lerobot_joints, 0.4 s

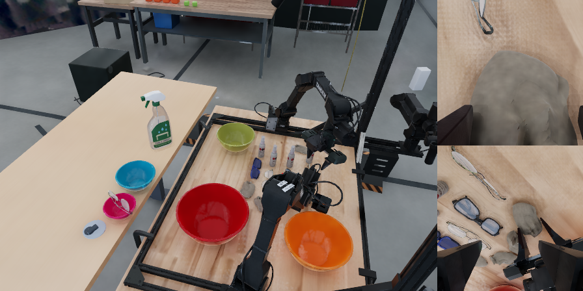R joints 27 119 111 -78 14 73, -158 -73 162, 18 16 -97, -70 72 -1, 73. L joints -19 113 55 16 -4 -2, -148 5 40, -19 -70 -69, -96 27 -1, 54. Camera -33 887 981, 21 -74 -64, -96 -27 0
{"right_j1.pos": 27.4, "right_j2.pos": 119.5, "right_j3.pos": 111.3, "right_j4.pos": -78.2, "right_j5.pos": 13.6, "right_j6.pos": 72.9, "right_grip.pos": 91, "left_j1.pos": -18.9, "left_j2.pos": 113.4, "left_j3.pos": 54.5, "left_j4.pos": 16.2, "left_j5.pos": -3.5, "left_j6.pos": -1.6, "left_grip.pos": 67}

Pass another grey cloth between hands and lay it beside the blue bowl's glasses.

{"right_j1.pos": 27.4, "right_j2.pos": 119.5, "right_j3.pos": 111.3, "right_j4.pos": -78.2, "right_j5.pos": 13.6, "right_j6.pos": 72.9, "right_grip.pos": 92, "left_j1.pos": -18.8, "left_j2.pos": 114.1, "left_j3.pos": 54.1, "left_j4.pos": 17.4, "left_j5.pos": -3.5, "left_j6.pos": -1.6, "left_grip.pos": 86}
